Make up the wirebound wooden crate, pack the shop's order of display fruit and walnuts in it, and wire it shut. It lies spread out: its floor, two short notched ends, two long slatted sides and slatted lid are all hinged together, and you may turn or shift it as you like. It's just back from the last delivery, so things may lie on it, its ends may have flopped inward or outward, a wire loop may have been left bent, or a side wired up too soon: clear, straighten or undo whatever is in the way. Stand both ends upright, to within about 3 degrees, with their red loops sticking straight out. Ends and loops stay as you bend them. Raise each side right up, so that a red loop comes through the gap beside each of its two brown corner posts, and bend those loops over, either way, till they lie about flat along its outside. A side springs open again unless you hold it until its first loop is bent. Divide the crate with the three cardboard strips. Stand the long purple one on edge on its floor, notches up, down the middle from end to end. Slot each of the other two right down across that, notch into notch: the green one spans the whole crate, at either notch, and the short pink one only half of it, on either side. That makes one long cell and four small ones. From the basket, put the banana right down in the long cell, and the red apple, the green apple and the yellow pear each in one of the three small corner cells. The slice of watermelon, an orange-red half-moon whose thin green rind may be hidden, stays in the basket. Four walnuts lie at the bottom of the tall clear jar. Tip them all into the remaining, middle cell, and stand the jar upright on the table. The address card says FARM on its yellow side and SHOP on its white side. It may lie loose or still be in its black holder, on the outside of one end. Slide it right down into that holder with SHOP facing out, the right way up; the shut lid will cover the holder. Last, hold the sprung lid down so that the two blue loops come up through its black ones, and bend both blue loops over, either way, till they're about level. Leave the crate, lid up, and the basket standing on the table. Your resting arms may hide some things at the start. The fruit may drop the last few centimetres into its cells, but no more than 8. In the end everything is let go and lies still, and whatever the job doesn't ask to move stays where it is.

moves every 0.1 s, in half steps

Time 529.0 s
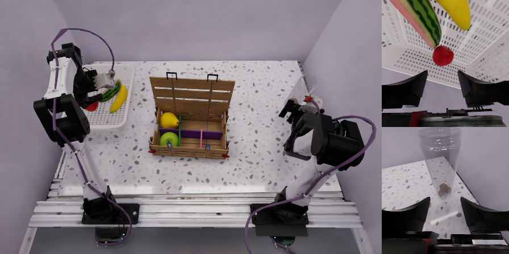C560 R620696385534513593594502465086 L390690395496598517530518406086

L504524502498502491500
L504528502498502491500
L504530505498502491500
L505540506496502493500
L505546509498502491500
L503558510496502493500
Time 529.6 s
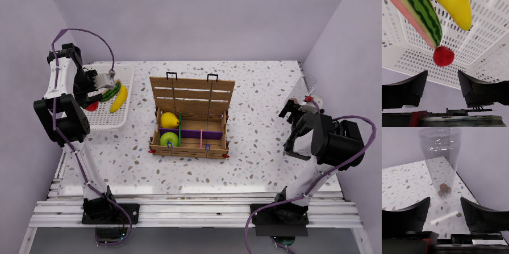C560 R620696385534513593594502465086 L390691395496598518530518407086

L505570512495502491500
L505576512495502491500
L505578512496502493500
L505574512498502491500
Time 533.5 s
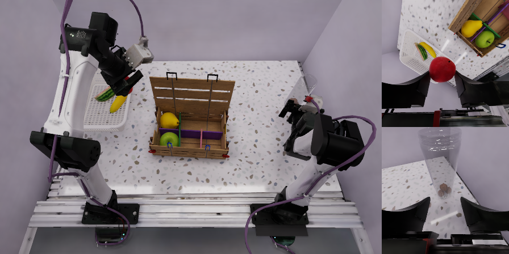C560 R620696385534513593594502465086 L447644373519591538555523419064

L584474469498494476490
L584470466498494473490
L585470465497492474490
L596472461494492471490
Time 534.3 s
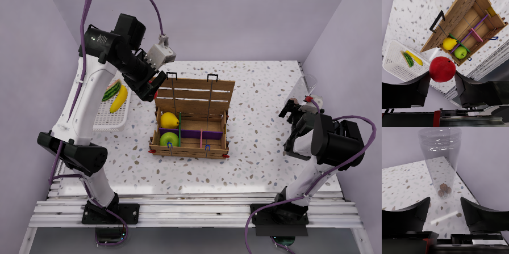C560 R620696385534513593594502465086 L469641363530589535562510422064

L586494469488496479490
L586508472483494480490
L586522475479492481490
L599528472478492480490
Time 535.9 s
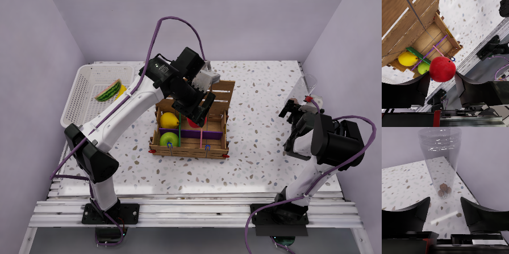C560 R620696385534513593594502465086 L509658347545588518569479431064

L580536496496500480490
L579542504497500481490
L574550511497500484490
L573562512497500487490
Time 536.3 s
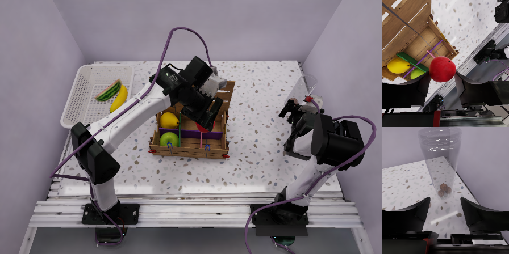C560 R620696385534513593594502465086 L516663346548586518569475432064

L563554507497502490490
L556552508498502491490
L547542510499502490490
L545540510501502492490
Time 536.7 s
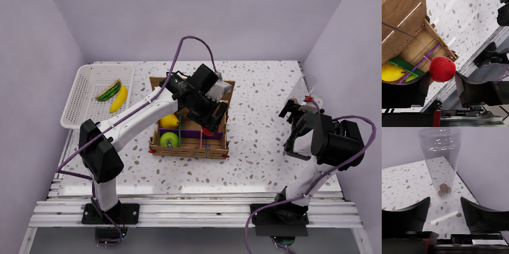C560 R620696385534513593594502465086 L520669347549585517569474432064

L540540508499504493490
L536540506498504494490
L531538503498504494490
L527536501498502494490
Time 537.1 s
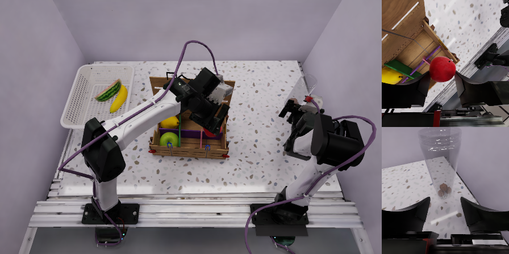C560 R620696385534513593594502465086 L522673347550585517568474432064

L526530499498502494490
L526528499498504494490
L527526498500504494490
L526524499500504494490
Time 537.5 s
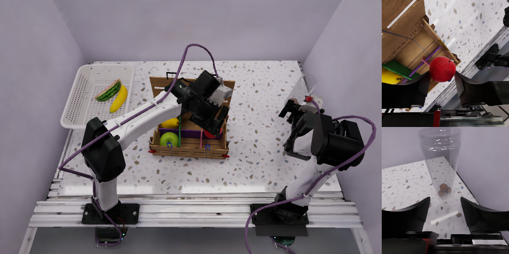C560 R620696385534513593594502465086 L522675347550585517569473432064

L524522498499504496490
L524514501500504494490
L523512502500502494490
L521512500
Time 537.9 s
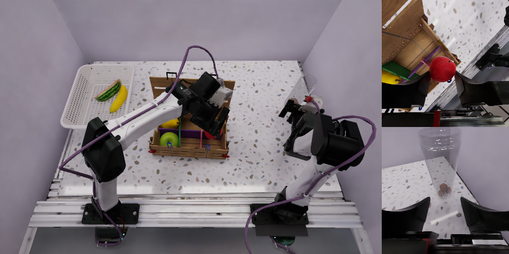C560 R620696385534513593594502465086 L523677347550585517568473432064

L521514500
L520512499
L518512500
L518512500
L518512500
L518510500
L518512500
L518512500
L518512500
L518512500
L518512500
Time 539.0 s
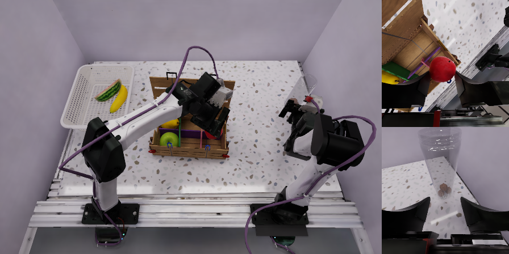C560 R620696385534513593594502465086 L524677347551584517568473432064

L517510499
L513510500
L509508498
L504506499
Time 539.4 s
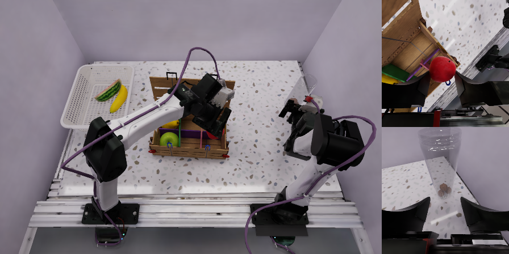C560 R620696385534513593594502465086 L525678347552584518568473431064

L503504497
L503504497
L503506497
L503506497
L503506497
L503506497
L502506496
L502506496496500501490
L500504494497498503490
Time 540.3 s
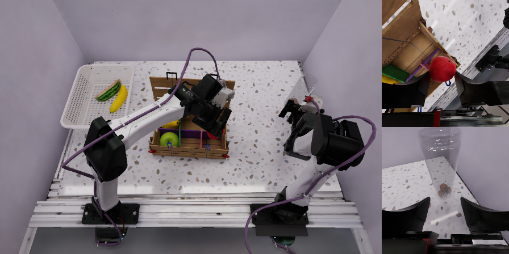C560 R620696385534513593594502465086 L525678347551584517568473432064

L499504490497494505490
L498504486498488510490
L496508485499484514490
L491514486499482517490
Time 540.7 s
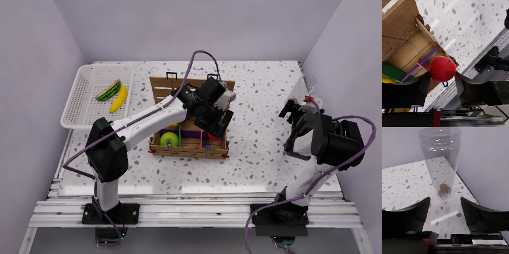C560 R620696385534513593594502465086 L527679345549585518571474434064

L485524492500482516490
L485530497499484514490
L484536500501488510490
L487540503501492507490
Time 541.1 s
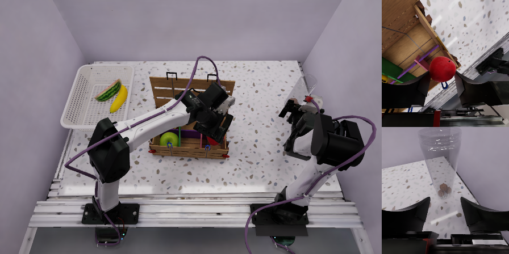C560 R620696385534513593594502465086 L525684343543588519575476439064

L494540505502494506490
L498534507
L502524509
L502518509
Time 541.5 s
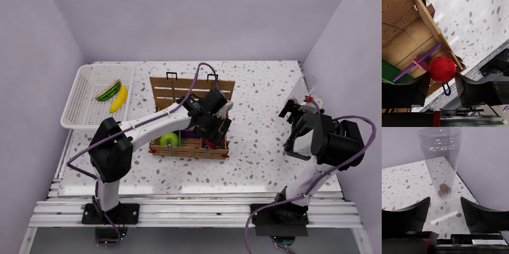C560 R620696385534513593594502465086 L525690343542589519577477440064

L499508508
L502502509
L498500507503498500514
L497500505503498500510
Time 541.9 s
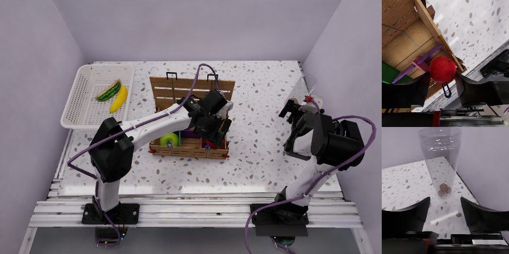C560 R620696385534513593594502465086 L525690343542588520576477440070

L497490505503498500508
L495478504
L491450502
L487426500
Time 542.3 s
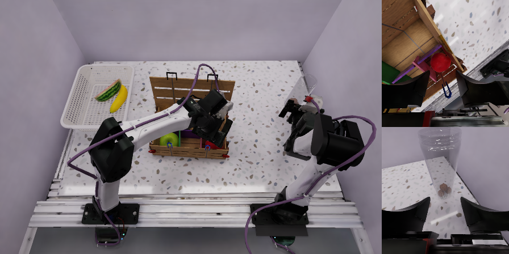C560 R620696385534513593594502465086 L525689343542589520576477440073

L476390497
L461368491
L430362491503498503500
L404358495
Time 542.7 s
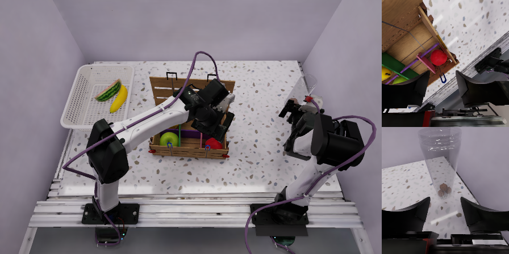C560 R620696385534513593594502465086 L523676343542588520577477440073

L413388500505498503500
L407414513504500505500
L406438516505502506500
L400444524504504507500
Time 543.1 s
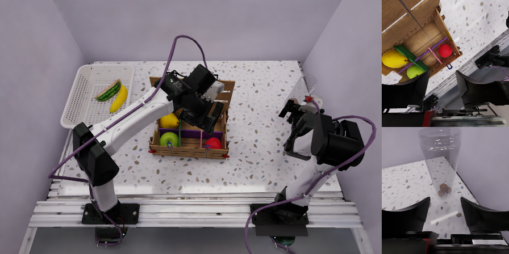C560 R620696385534513593594502465086 L512667346540589522578479441073

L419448519505502503500
L419442519506504500500
L419444519509506498500
L407444526507506499500
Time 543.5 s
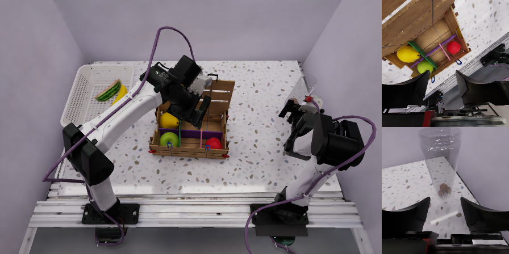C560 R620696385534513593594502465086 L502664350538590523579481442073

L418448524509504498500
L417454523507506499483
L420458520507508499483
L408458525507508499487
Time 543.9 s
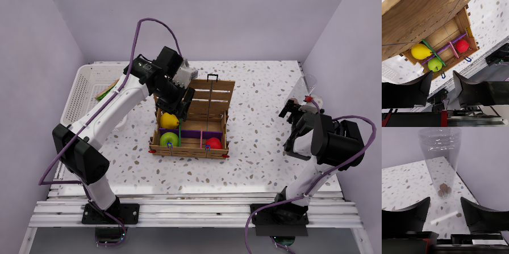C560 R620696385534513593594502465086 L491662356537590524580482442057

L420458520510504499500
L420460520512506498500
L423462518512508498500
L412468522510508499500
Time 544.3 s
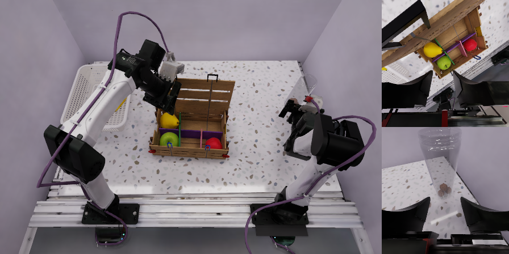C560 R620696385534513593594502465086 L480661362537589527580484442057

L420474517507504499500
L422480516507506499500
L426486515507508499500
L415490520507508499500
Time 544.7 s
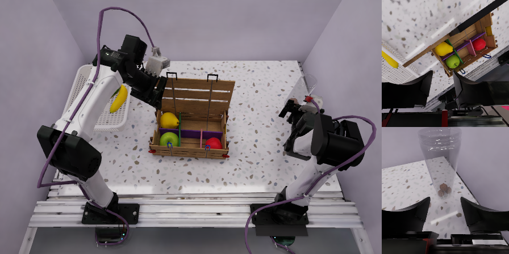C560 R620696385534513593594502465086 L469661367537588529581486443057

L428492514506506500500
L428500514506506500500
L432510515506508500500
L423516523504508499500
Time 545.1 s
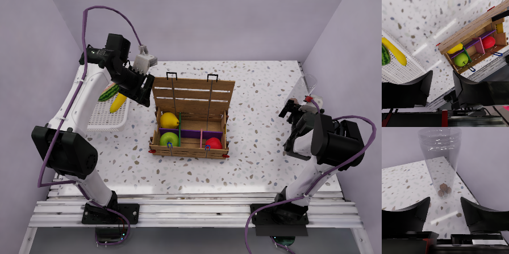C560 R620696385534513593594502465086 L458662371536588531581487443057

L433510523507506499500
L435514528507506499500
L438524529507508499500
L429532534507506499500
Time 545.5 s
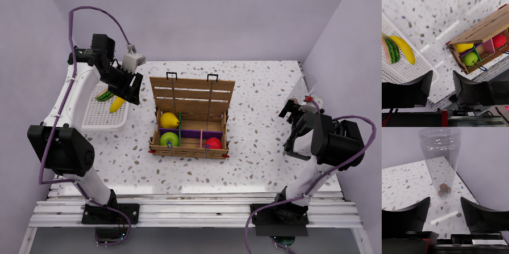C560 R620696385534513593594502465086 L449664375535587534581490442057

L435530528504504499500
L436530530506506500500
L440530532507508499500
L432536537509506498500
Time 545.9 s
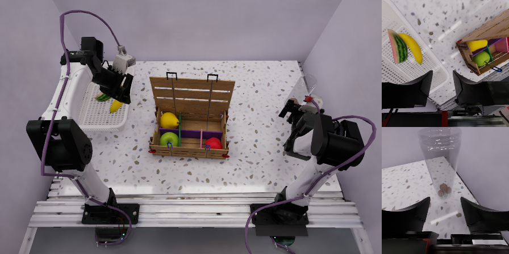C560 R620696385534513593594502465086 L439669379534587535582491443057

L439532527506504498500
L439536527507504499500
L441536529507506499500
L435542534510506499500
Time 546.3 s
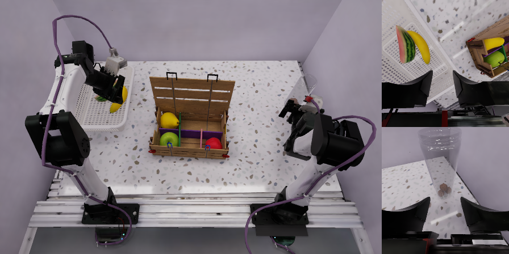C560 R620696385534513593594502465086 L429676385533586538582493443057

L442534528507504499500
L444540529507504499500
L448540528509504498500
L451542528509504498500
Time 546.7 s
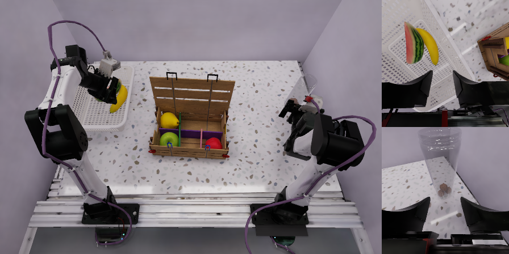C560 R620696385534513593594502465086 L420683389532586540582495444057

L457548526509504498500
L467544523506504498500
L478538521506504498500
L487522516506504498500
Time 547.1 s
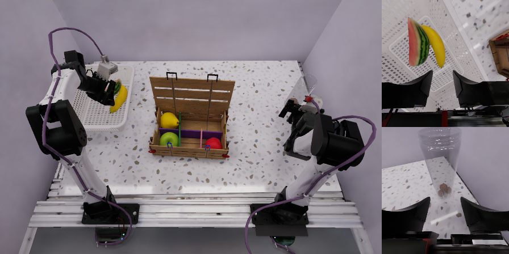C560 R620696385534513593594502465086 L416690393532585542582497444057

L491520511505504496500
L495516507
L497518505
L497520503
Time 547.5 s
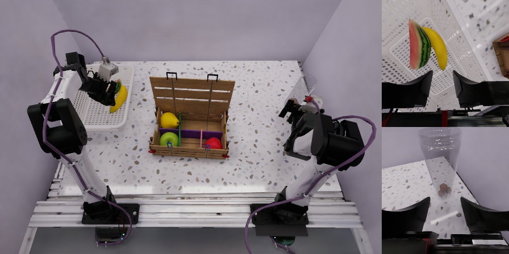C560 R620696385534513593594502465086 L416693394532584543582498443057

L498516501
L500514503
L501516502
L503516500
